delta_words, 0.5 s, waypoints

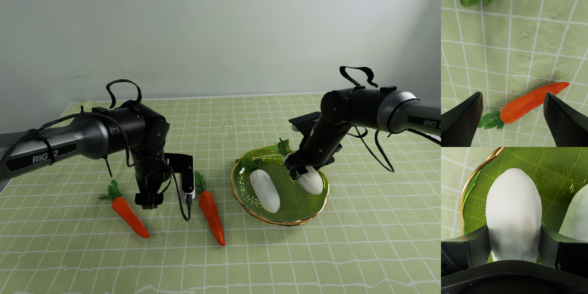R 192 452 355, -7 99 13, -92 -1 -40, 48. L -172 442 297, -19 98 9, 9 11 -99, 64. Camera 535, -3 71 70, 100 4 0

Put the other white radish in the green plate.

R left 23 down 33 near 4 tipaway 2 cw 1 close 44 L left 93 down 16 near 4 tipnear 8 cw 27 tipright 11 open 1
